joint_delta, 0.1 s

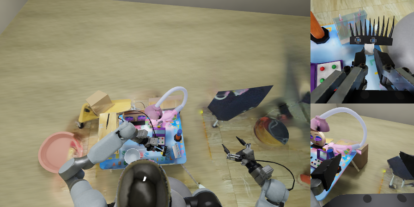R joints -114 65 98 118 45 -16 -59, 298 -449 311, 89 36 -28, 38 -92 2, 92. L joints 18 -55 30 -100 -14 29 67, 318 -78 110, -27 -67 -69, -95 31 7, 15. Camera 42 -32 1288, 47 -2 -88, -7 -100 -1

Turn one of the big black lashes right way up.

L482448484498442467482485
